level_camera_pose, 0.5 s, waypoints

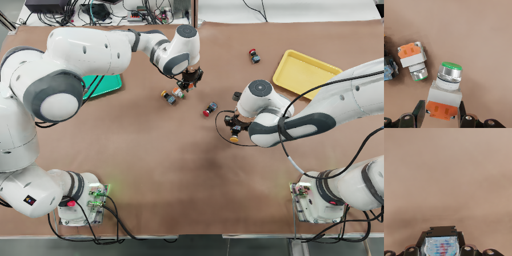R 201 869 312, -3 100 -4, 96 1 -26, 35. L -13 842 527, 1 100 0, 82 -1 57, 40. Camera 934, -1 94 34, 100 1 0
R550717328497600496596501474035 L497711382501600500582499557040

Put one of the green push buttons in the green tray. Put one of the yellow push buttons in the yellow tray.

R554708326500600499597500474000 L496709381499600500582501557000
